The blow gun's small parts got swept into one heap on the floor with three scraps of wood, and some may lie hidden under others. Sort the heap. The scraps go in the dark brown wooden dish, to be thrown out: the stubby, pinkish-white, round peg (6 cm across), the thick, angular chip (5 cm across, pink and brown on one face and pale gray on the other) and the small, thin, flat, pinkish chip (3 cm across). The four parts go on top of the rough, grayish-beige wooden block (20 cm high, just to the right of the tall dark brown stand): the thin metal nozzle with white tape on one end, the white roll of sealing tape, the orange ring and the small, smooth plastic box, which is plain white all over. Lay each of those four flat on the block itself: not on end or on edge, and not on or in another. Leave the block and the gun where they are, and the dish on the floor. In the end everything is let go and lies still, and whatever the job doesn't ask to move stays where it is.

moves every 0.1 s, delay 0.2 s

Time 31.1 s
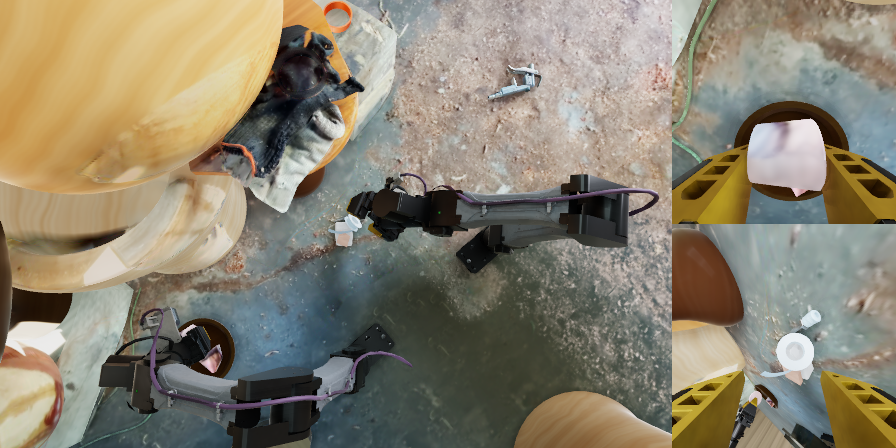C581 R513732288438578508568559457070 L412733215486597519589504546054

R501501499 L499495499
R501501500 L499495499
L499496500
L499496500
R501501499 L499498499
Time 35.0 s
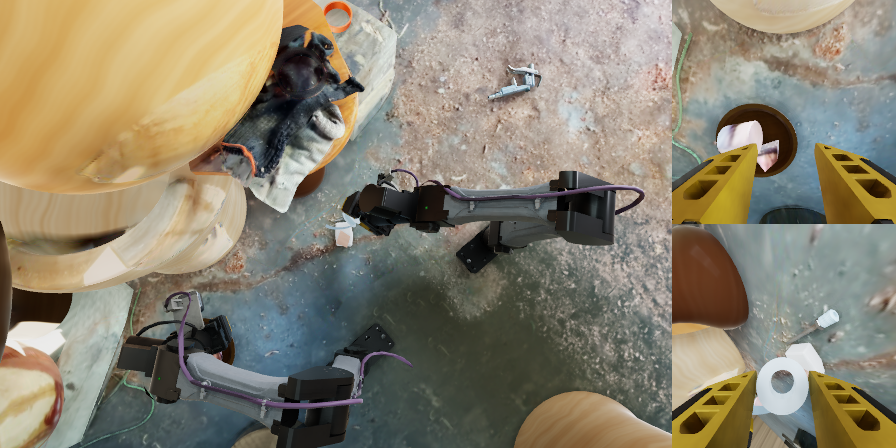C581 R509725294442581510571556458045 L432722227491597521595502531038

R532460545524475483490 L557492534503514501500
R532460545525472483490 L556493534504513501500
R531462546526471484490 L555494533504512501500
R530463547527471484490 L553494533504511501500
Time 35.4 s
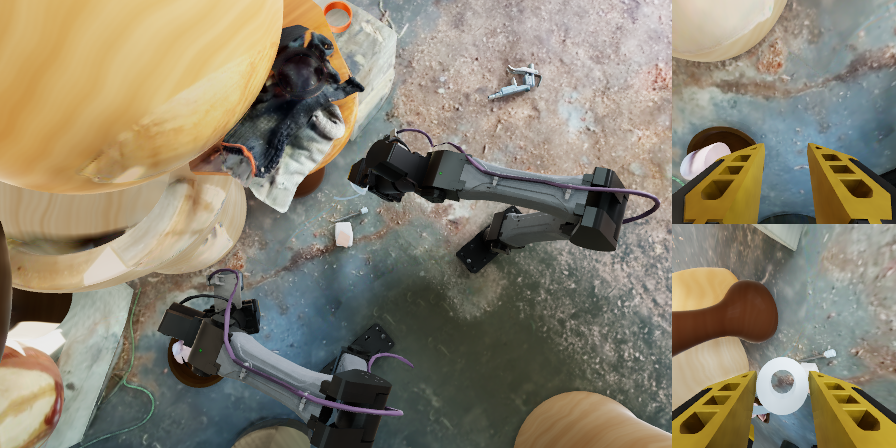C581 R515712311450585520583553481045 L450721238496597523599501512038

R529464548528471484490 L551494533504510502500
R527464550530472484490 L551494533504509502500
R526464553530472483490 L550495532504508502500
R526464555531473482490 L549496531504508502500
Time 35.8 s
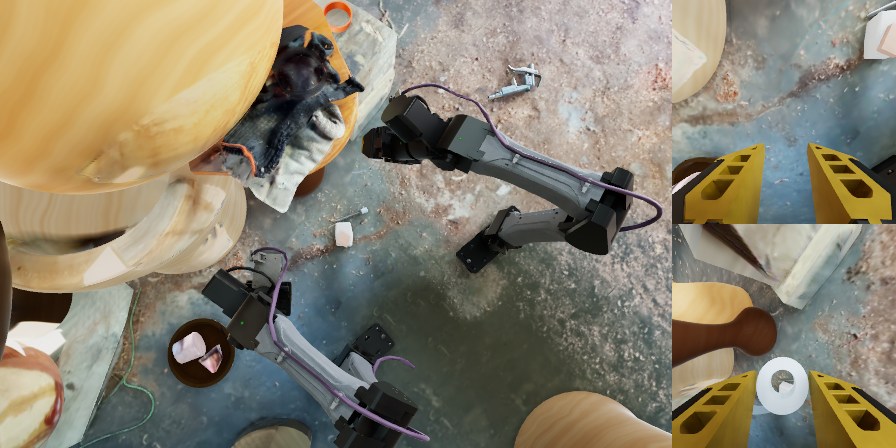C581 R522702327454584530589544513045 L467721249501597525600500494038

R525462557531473482490 L546498530503507502500
R524462557531473482490 L545499530503507503500
R520460560530474483490 L543502531503506504500
R516460562529475483490 L541505531503504504500
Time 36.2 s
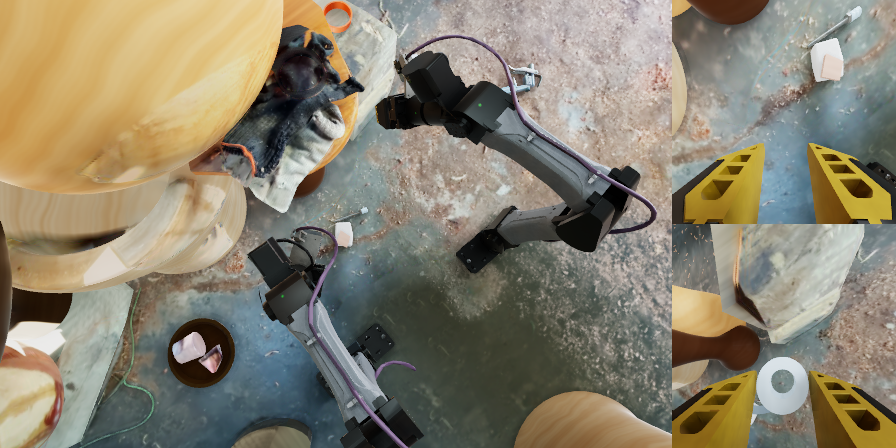C581 R529692346458580543587523543045 L485721261507596527597500477038

R505462562522479487490 L534512529503501503500
R496464561516483491490 L528519527502498503500
R477475554510488496490 L517521521501495503500
R465486545505491498490 L510518518502494503500
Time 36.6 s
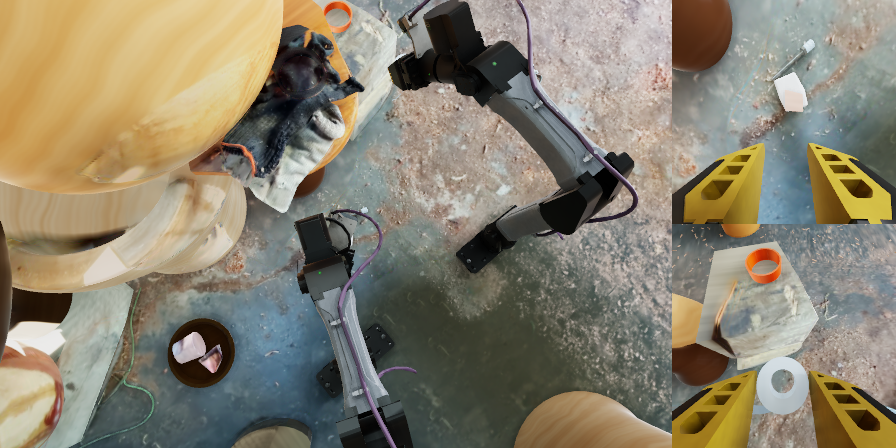C581 R532683369461575553581500559045 L499725270509596527594500467038

R462499532502493499490 L502509513503493503500
R465506526501495500490 L498503509503494503500
R473508513500496500490 L497500506503496503500
R479505508501496501490 L497500503502497503500
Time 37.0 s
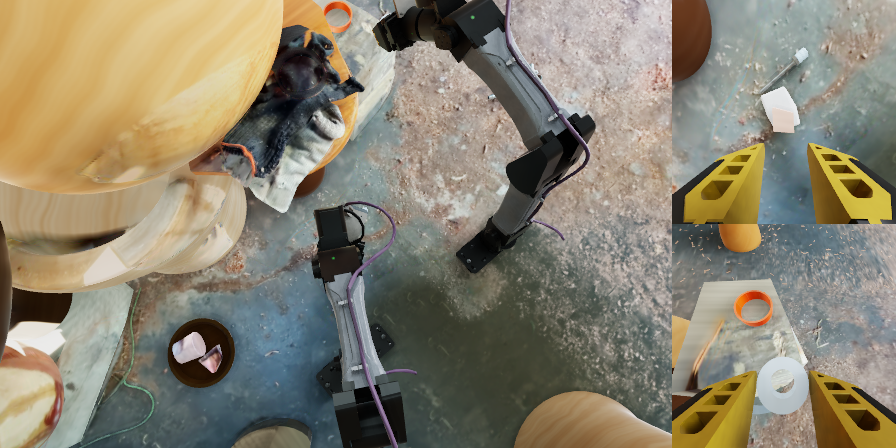C581 R523684384461574554578497562045 L502730273508596527595500469038

R487497503502497502490 L497500502501497503500
R492490501503498502490 L498500501501497503500
R492486500504498503490 L498500500501498503500
R492486500504498503490
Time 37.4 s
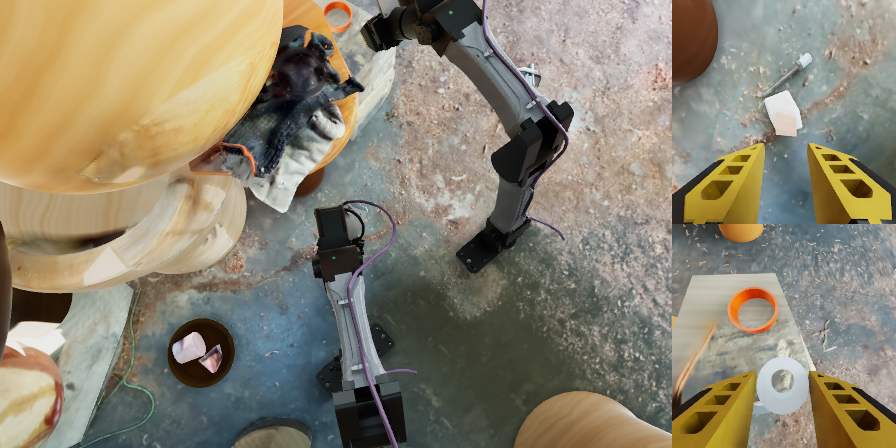C581 R519689386461576552578497563045 L502730274507596528596502471038

R492486500504498503490 L499498500
R493486500504498503490 L499497501
R494486501504498503490 L500497501
R495487502503499503490 L500497501
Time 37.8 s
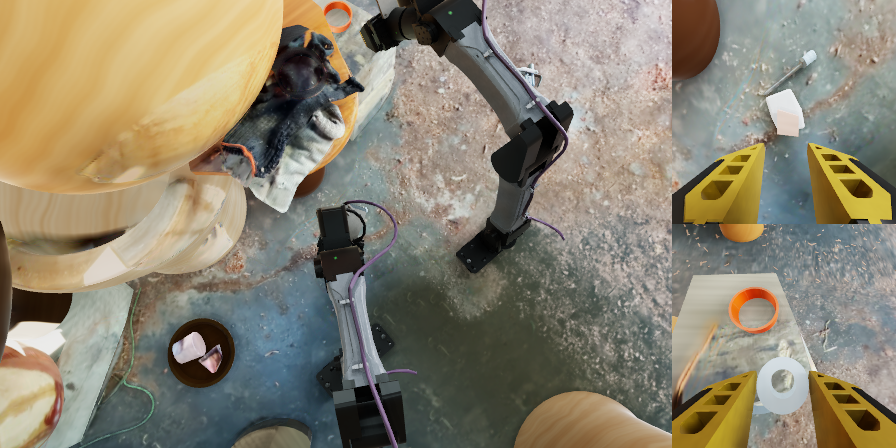C581 R519689386461576552577497563045 L502730274505596528596504472038

R496489502503499502490 L501497501
R497492501 L501497500
R499498499 L501497500
L500498500
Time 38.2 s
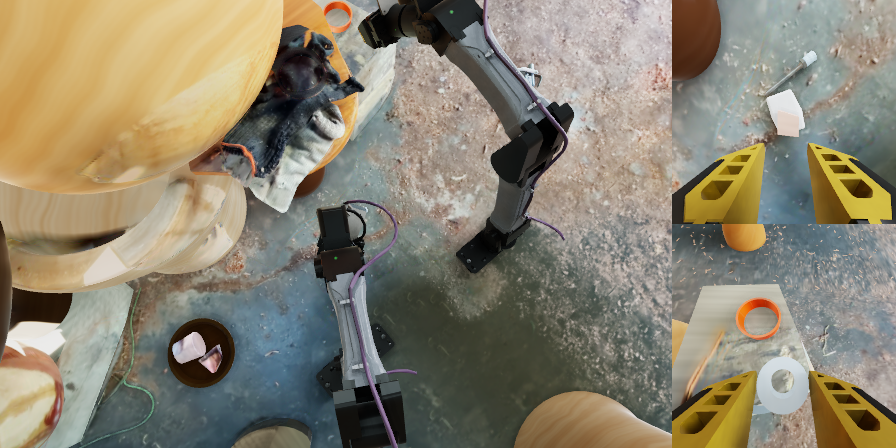C581 R517686387459573554577496564045 L502730274504596528596504472038

hold
hold
hold
R499510501498500500490 L501510503497501499500
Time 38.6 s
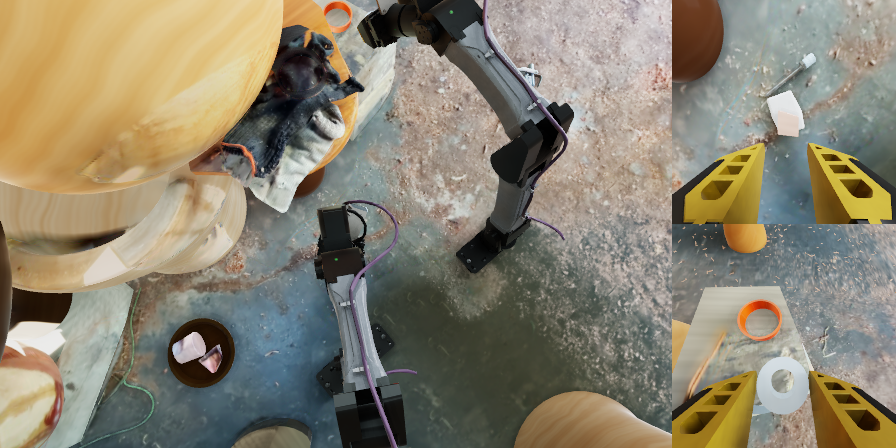C581 R517685386458573554577496564045 L502729274504596529596504472038

R498518503496500499490 L502519506495501499500
R497526505495501498490 L503527508494502499500
R497533506493501497490 L504531509493502499500
R497536506493502496490 L503526508495502499500
R498533505493502497490 L502523506495501499500
R499524504495502498490 L501518504496501499500
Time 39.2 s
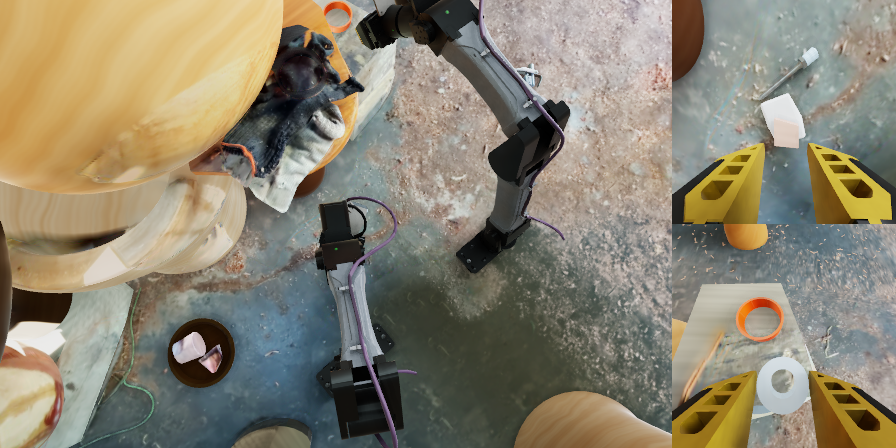C581 R516691388459576551576497565045 L503737276506597523595501470038

R500519503496502498490 L502516503496501499500
R500517503496502499490 L502512502497501500500
R501516502496502499490 L502510501
R501515502497502499490 L501509500
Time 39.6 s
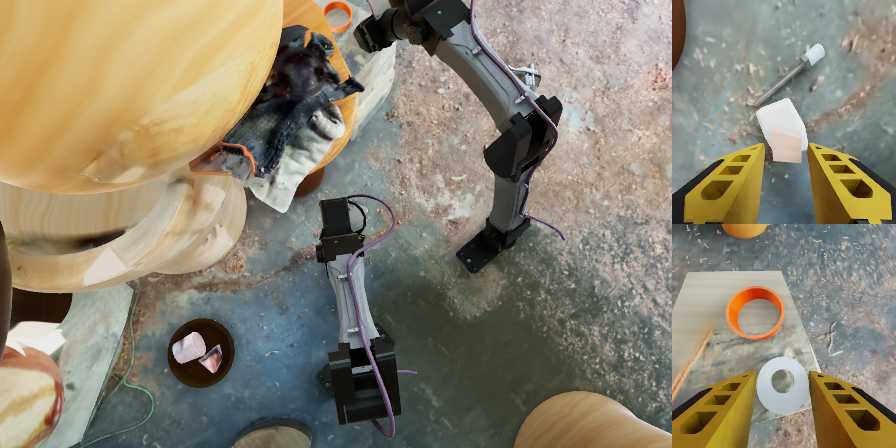C581 R516693388460577550576497565045 L503740277506597522595501470038

R501514502497502499490 L500509499497500499500
R501514502497502499516 L500509499497500499477
R501515502496502499515 L500510498496500499477
R502509501497502499512 L500508498497500500487
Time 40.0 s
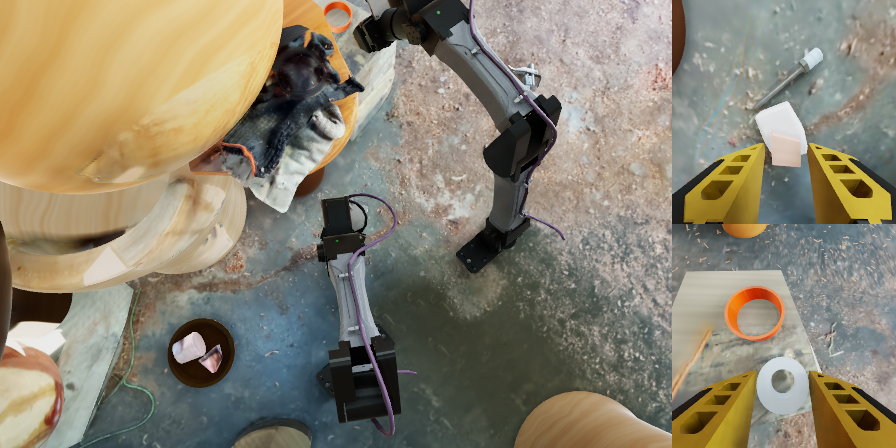C581 R515694388460577550576497565047 L503740278506597522595501469028

R503502499499502500500 L500507498497500500488
R505481496502501502500 L500496498497500499488
R507464493506501504500 L499485498497500499488
R509450490508501506500 L486471487
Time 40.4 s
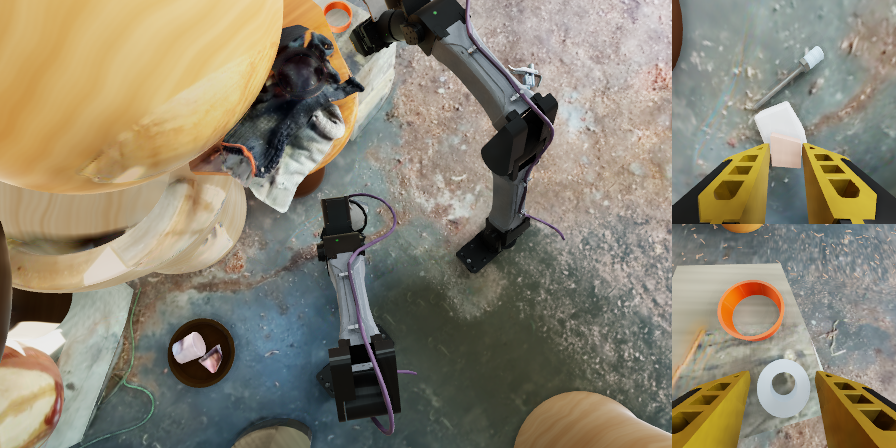C581 R515696389461578549577498564059 L503740278506597522595501469028

R511437487511501508500 L473459477498499500490
R523438477510501507500 L457459462500497501490
R533448469507501505500 L450462452501498501490
R542466461504498504500 L448472446500499501490
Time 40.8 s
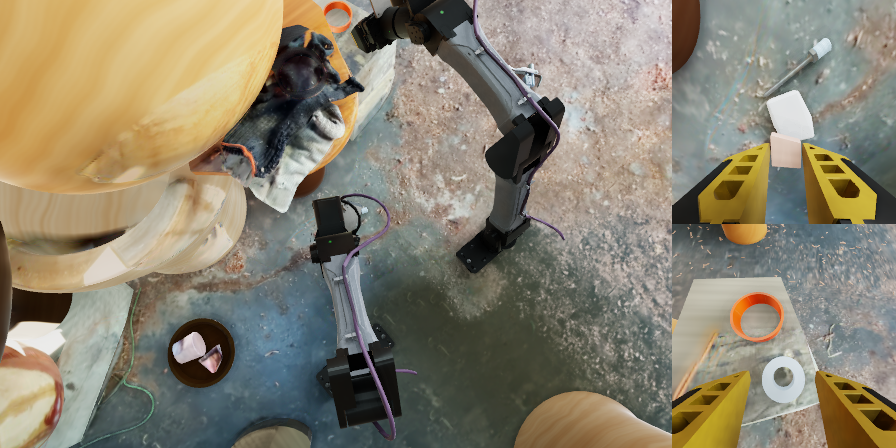C581 R518685385457573554577497564059 L493731271503598522597503476028

R544479459503495503500 L450483441498501500490
R540493458503490503500 L454491440497503499490
R531498458505485503500 L456494441498504498490
R516506454506480504477 L457493443499505498490
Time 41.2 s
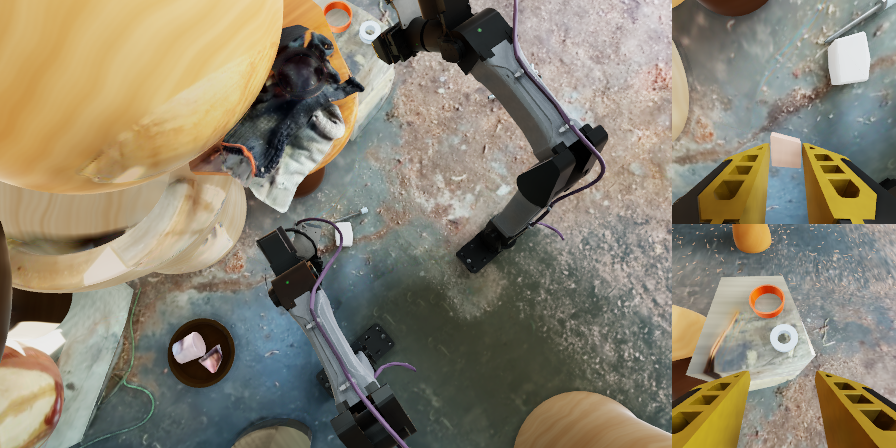C581 R529682374455573552575500566059 L473726256497598522599507486028

R507511452507476504477 L457491446501506499490
R499517449507473505487 L455489451502506500490
R496520448508471506500 L451488455502506500490
R491524445508469507500 L449488456502506500490
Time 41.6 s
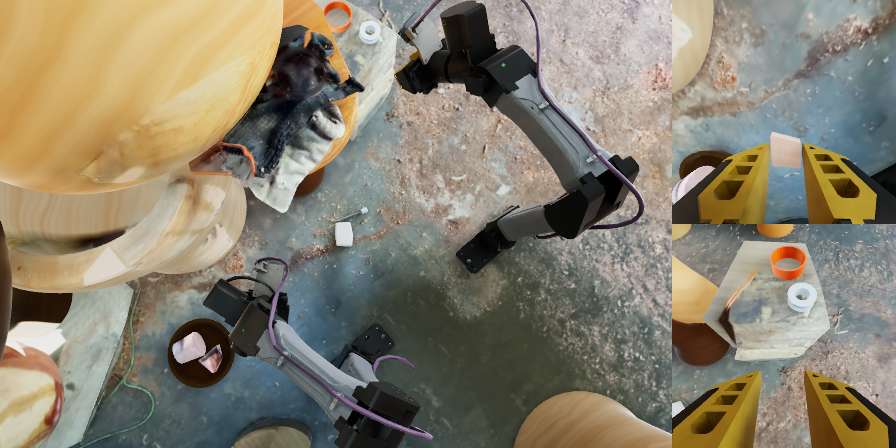C581 R534691358445572541561502579037 L456726236494598518599508493028

R487525443508467507500 L449488456503505500490
R484526442508466508500 L449489456503504500490
R481526440507465508500 L450490456504504500490
R481528439506465508500 L452493458504503500490
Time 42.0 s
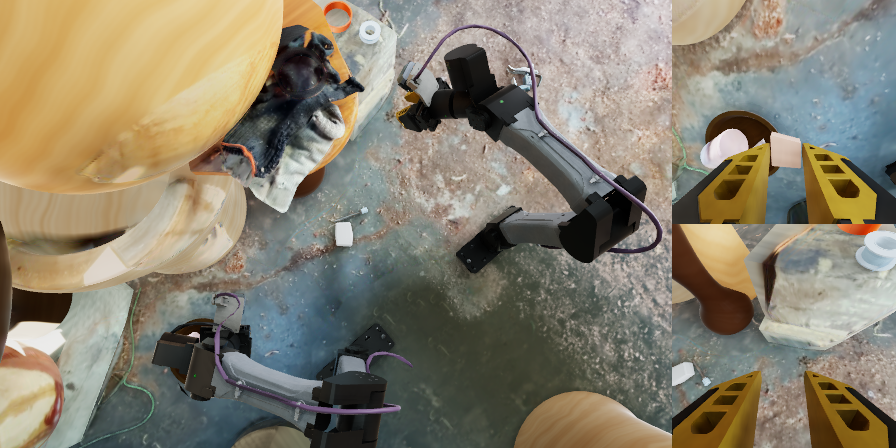C581 R533705341433570524537504593037 L436724218490598517599510497028

R482528439505465508500 L454496459504503499490
R483529439505465509500 L462501467504504498490
R483530439504466509500 L468506473505505497490
R482530442504469509500 L484511485505505497490
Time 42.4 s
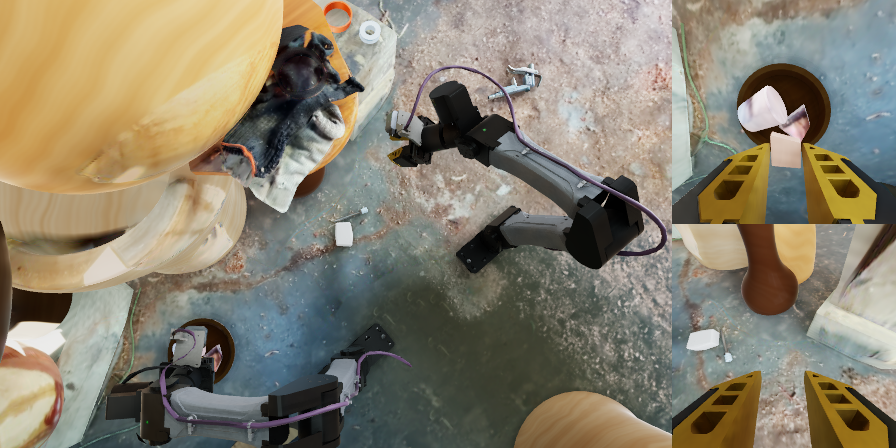C581 R529719323427568500505505600037 L418724202487598516599513500028

R482531445503472508500 L494514493505504497490
R483527453503480507500 L501509501505504497490
R483522461503487507500 L500504503505503498490
R485513473503493507500 L501503503505503498490
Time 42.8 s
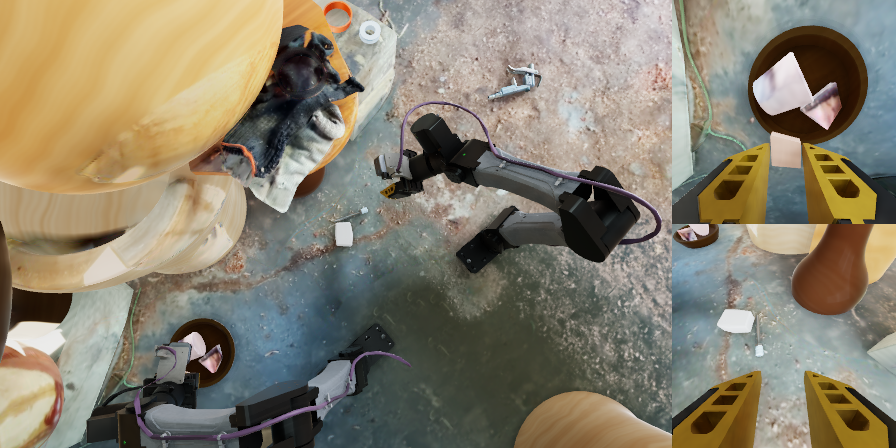C581 R524732303427565478475504597037 L413728197489598516599511498028

R487509482502498505500 L501501503505502499490
R491503494502501504500 L500500503505502499490
R496501499501502502500 L500500503504502499490
R499500502 L501500502504502499490
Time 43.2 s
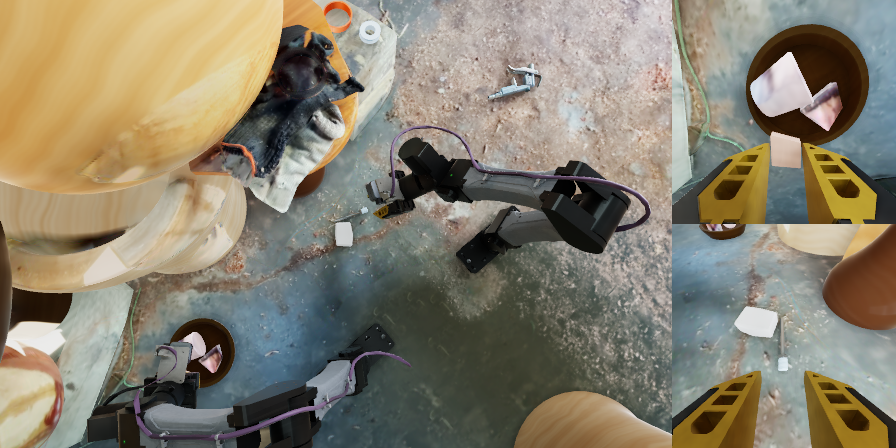C581 R520736296426562474468501595037 L413728198490598517599511497028

R502502501 L501499502
R503503500 L501497501
R504503500 L501497501
R504503499 L502499501
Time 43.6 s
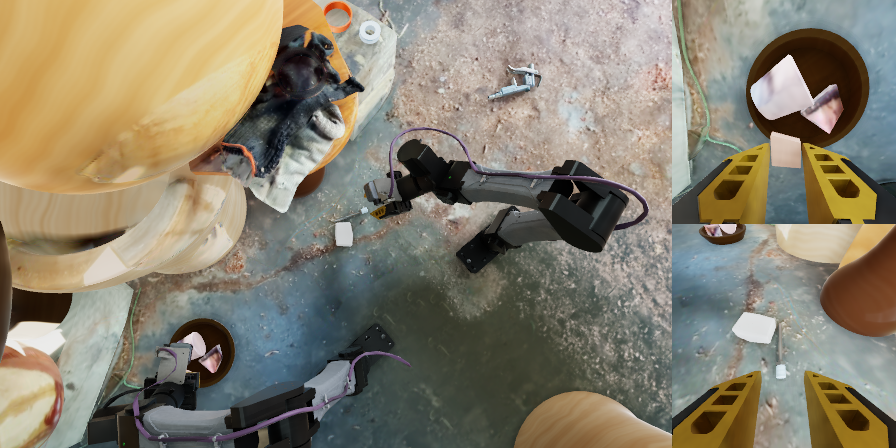C581 R519735297424560476469500595037 L412729198490597521599512496028

R503503499 L503501501
R502501499 L503502500
L502501500
hold
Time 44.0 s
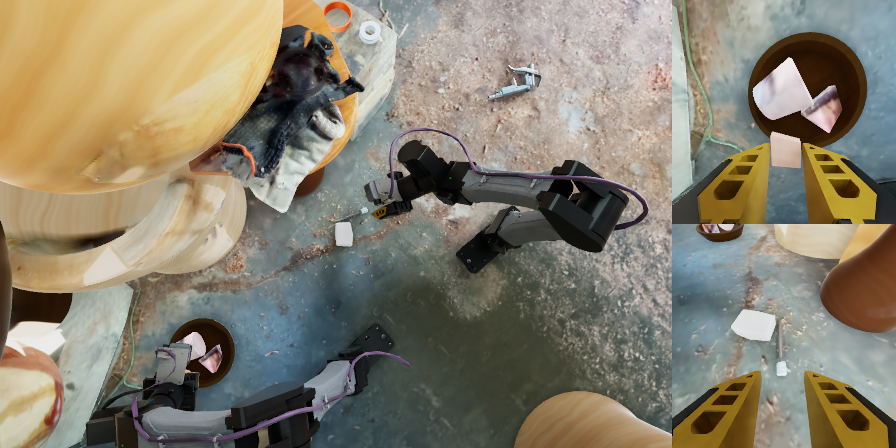C581 R519736297425561476470501596037 L413728198490597521599511495028

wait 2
R497507498501498500500 L501511500500499497490
R493516497501497499500 L502521501500500494490
R490522496501496499500 L502528501500500492490
R489525496501496500500 L502529501500500492490
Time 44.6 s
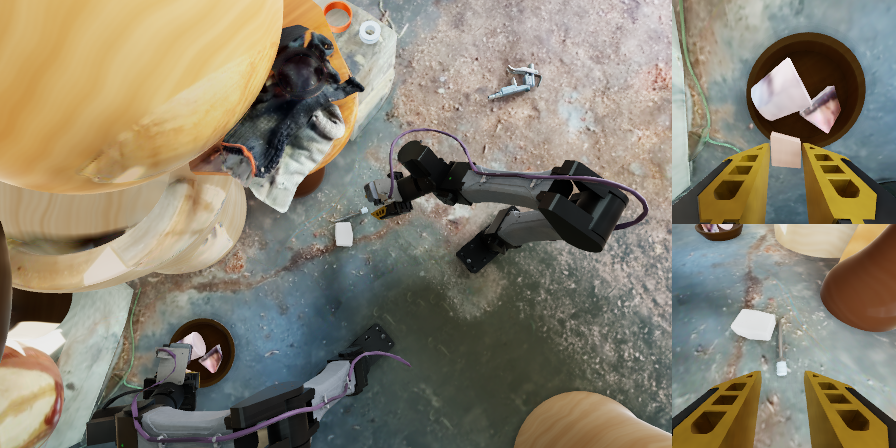C581 R519737296425562476470501595037 L413730198493597522600508496028

R489519498503496502500 L501522500500499495490
R490514500503496503500 L500516500500499497490
R491509501503497503500 L499510500499499498490
R493507501503497503500 L499509500
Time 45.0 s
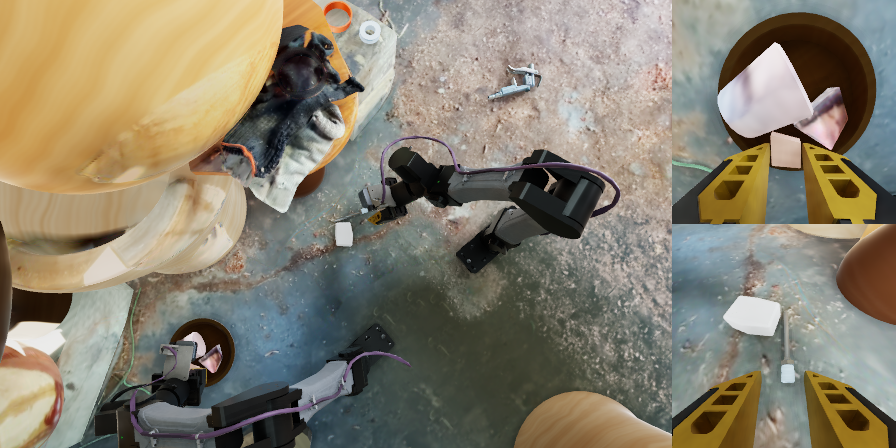C581 R517745294428564472467503594037 L415739198502597523600499496028

R494504500503497503500 L498507500
R495504500503497502500 L498505499
R496504500502498502500 L498504499
R497504500502498501500 L498504499
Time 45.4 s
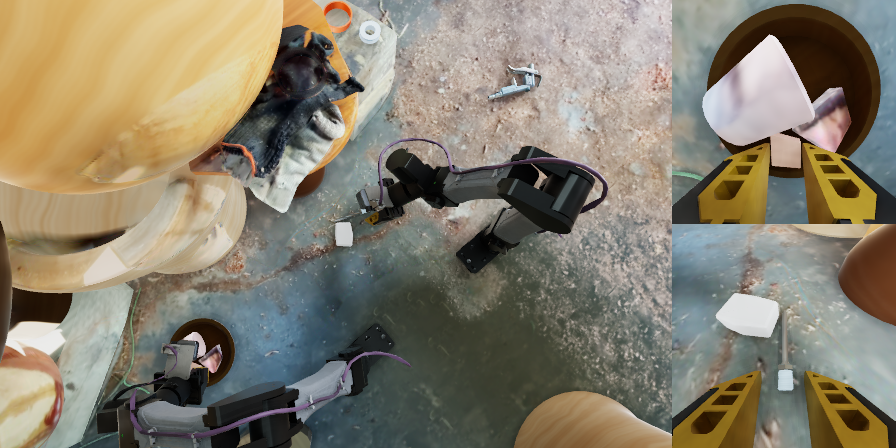C581 R516746294427563472466502594037 L415740198503597523600498496027

R498504500502498501463 L498504499499499500514
R499504499502498500463 L498504499499500500513
R499504500502498500485 L498504499499499500510
R499504500501498500488 L499503499
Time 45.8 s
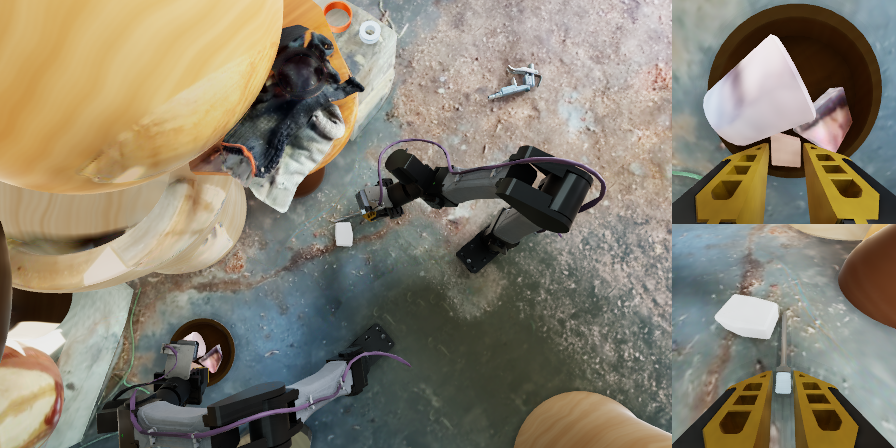C581 R516746295427562473466501594013 L415741198503597523600498496039

R500504500501499500488 L499503499
R501503499500499499488 L500502499
R502503499
R502503499
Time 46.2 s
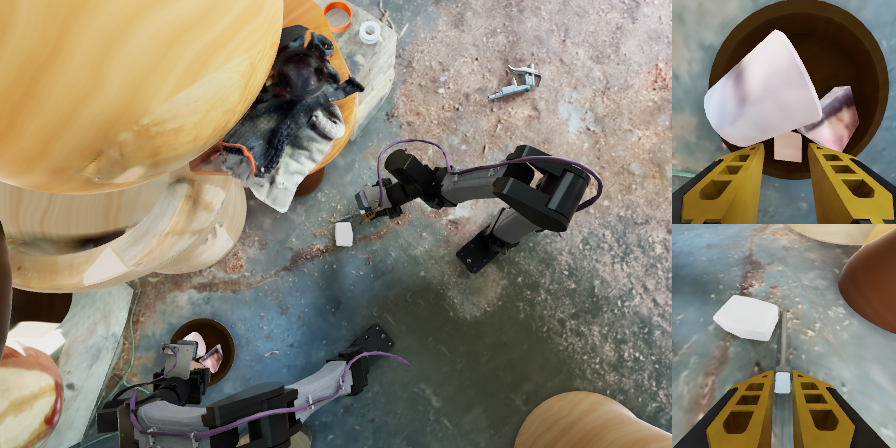C581 R515746295426562472464499593013 L414741198502597523600499496039

R502503499 L501492498
R502503500 L501483498
R502493499 L501466496
R502483499 L501451495
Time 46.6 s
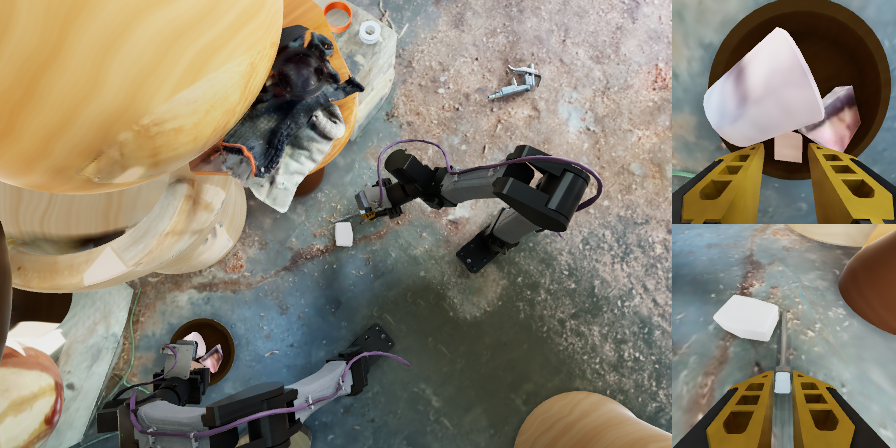C581 R515746295426562472464498593013 L414741198502597523600498497039

R502464503499502499490 L503445495
R501446506 L507446496
R498430521501511504490 L511454496
R500426533501518505490 L513461496
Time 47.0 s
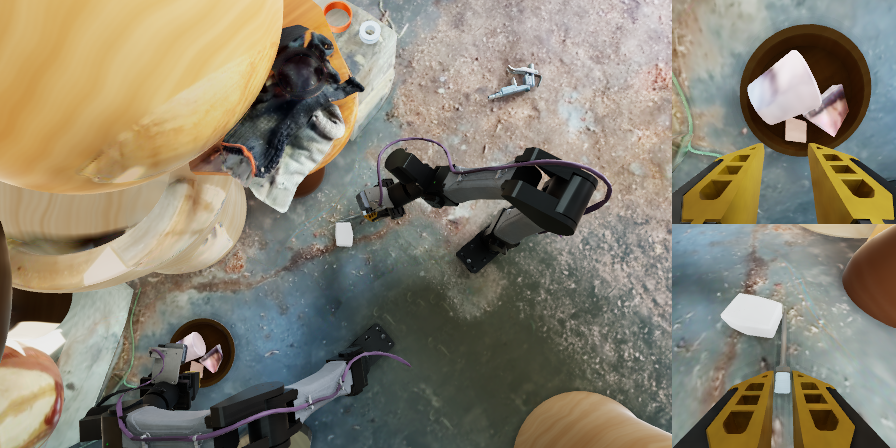C581 R517741294429564471464502593013 L411730198501597522600500497039

R506432543499527504490 L513472497
R509438550497533503490 L512478497
R508440554497535504490 L509482497
R508439558498537505490 L506482497
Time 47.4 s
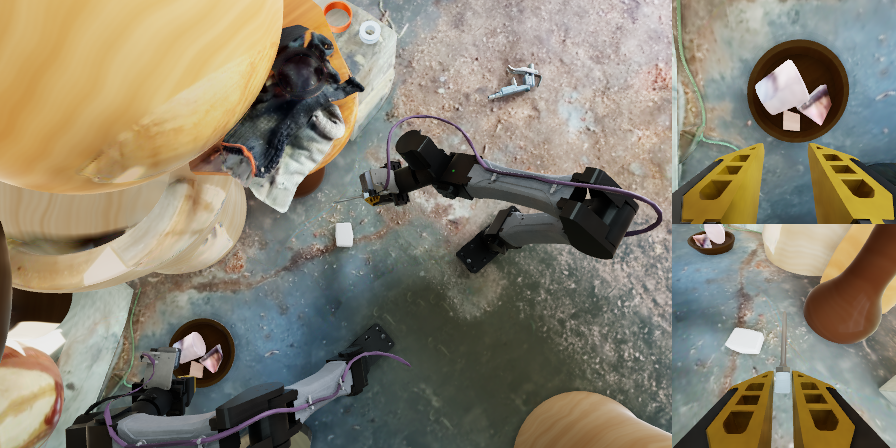C581 R517720306422562490486497599013 L413724197504597523600496497039

R508436561500537506490 L504482497
R508434562502538506490 L504483497499502502500
R508433564503538507490 L504485497500502502500
R508432565503538508490 L503487498
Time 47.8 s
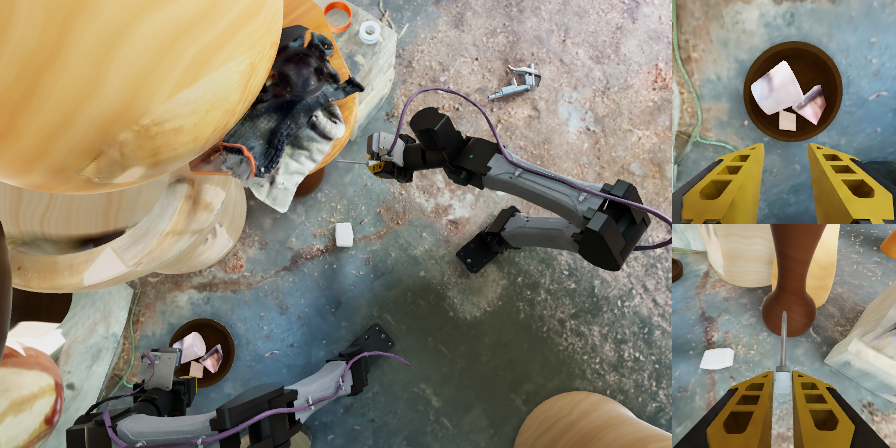C581 R518706323423562517519497598013 L413723197505597523600496497039

R505435567503539509490 L502489499500501503500
R502440569502539509490 L500492501500501503500
R495448571502539509490 L500496501
R491450573503538509490 L500502501
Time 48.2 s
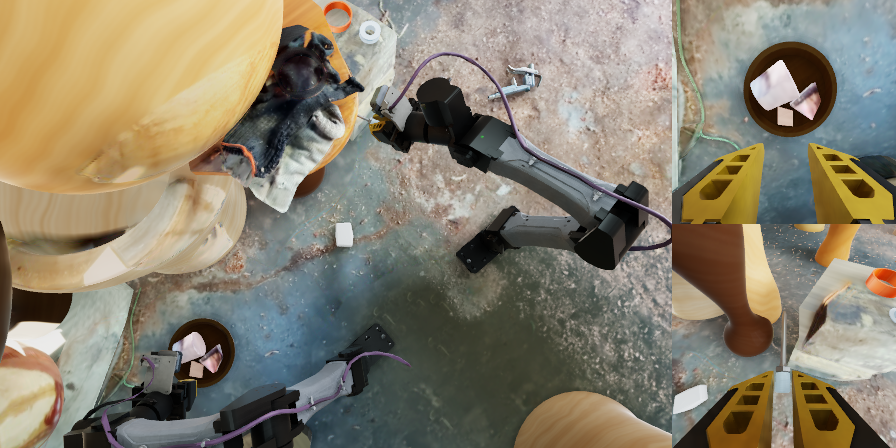C581 R517692338429558540546495589013 L414719196503597523600498496039

R480460572503531509490 L500505501
R471468568503523509490 L500505501
R465477560503515508490 L500504501
R463482555503511508490 L500504501
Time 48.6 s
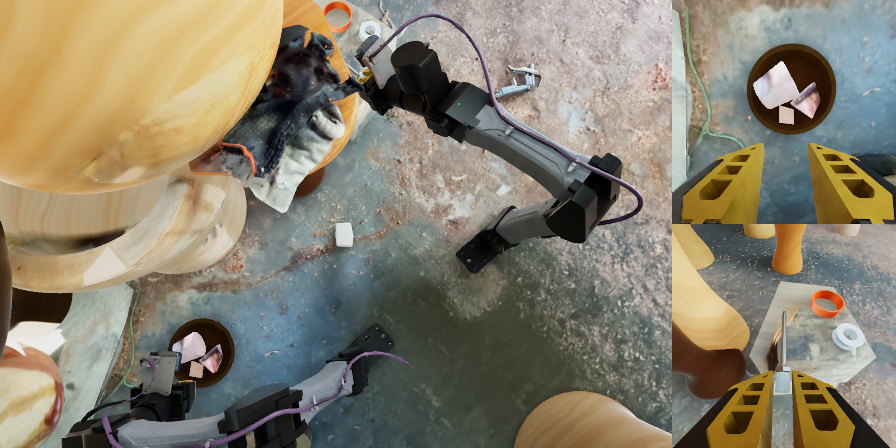C581 R508686359442557558568495573013 L414719196502597522600499496039

R469485546504508508490 L500504501
R475487539504506508490 L500504501
R485488529504506508490 L500504501
R490486525505506508490 L500504501
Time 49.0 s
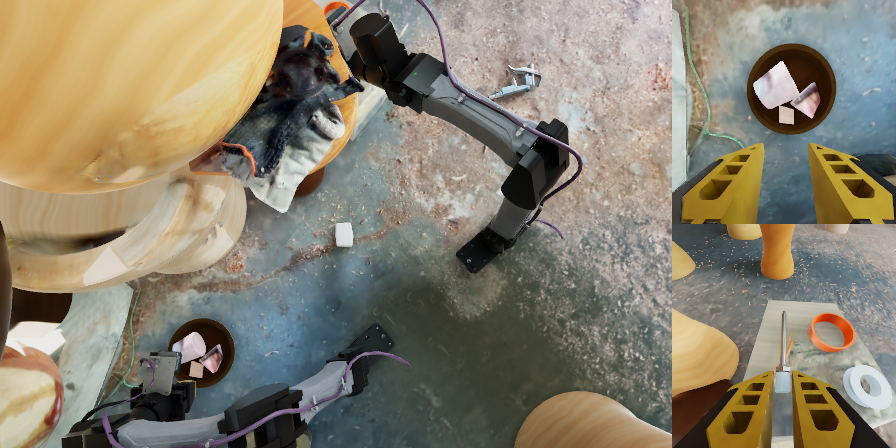C581 R495690372445558560571495570013 L414719196502597522600499496039

R496479519505506509490 L500504501
R498472517506505510490 L500504501
R499467516507505511490 L499503501
R499466516507505511490 L498502500
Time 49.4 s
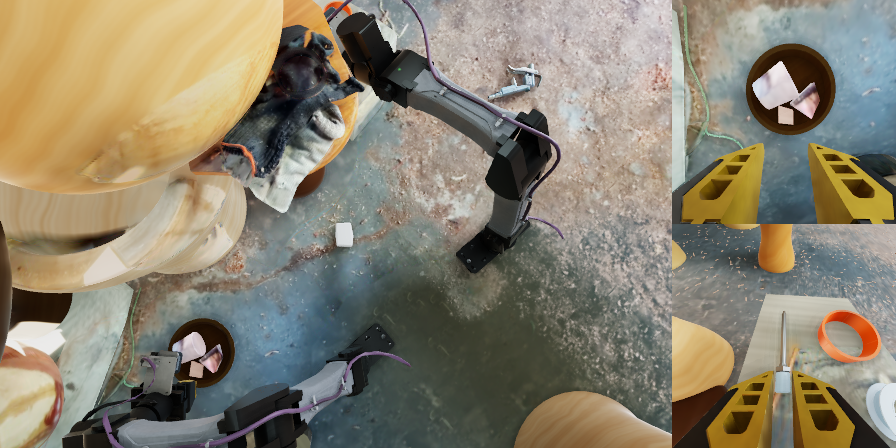C581 R493696374447561559572495570013 L414719196503597522600498496039

R499465516507505511490 L498501500
R499466516507505511490 L498501500
R499469514506504510490 L498501500
R499477509505503507490 L498501500
